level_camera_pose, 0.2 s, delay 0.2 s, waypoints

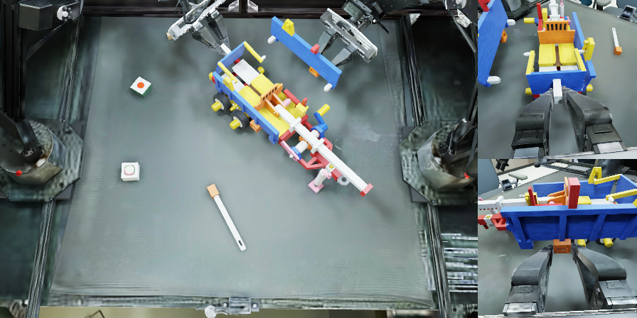R 188 885 565, -70 27 -66, -68 2 73, 24. L -32 867 598, 61 45 -65, -73 0 -69, 11. Camera 993, 0 93 35, 100 0 0
R547721391430527434432502573024 L492717400561545435427500431011

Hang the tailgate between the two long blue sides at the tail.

R547721391430527434432503574000 L491715399562545436427502431000
